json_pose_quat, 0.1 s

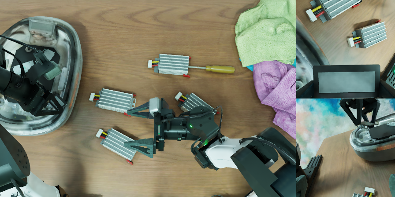R 211 68 160, 4 100 -3, 95 -5 -30, 89. L 275 273 164, -10 -55 -83, -61 -62 49, 64. Camera 30 27 906, 33 -1 -94, 0 -100 1
{"right": {"position": [0.211, 0.068, 0.160], "rotation": [0.553, -0.587, -0.414, -0.423], "gripper": 0.089}, "left": {"position": [0.275, 0.273, 0.164], "rotation": [0.291, 0.898, -0.325, 0.048], "gripper": 0.064}}

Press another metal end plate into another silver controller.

{"right": {"position": [0.199, 0.066, 0.152], "rotation": [0.561, -0.594, -0.413, -0.401], "gripper": 0.090}, "left": {"position": [0.258, 0.232, 0.173], "rotation": [0.349, 0.830, -0.417, 0.118], "gripper": 0.059}}
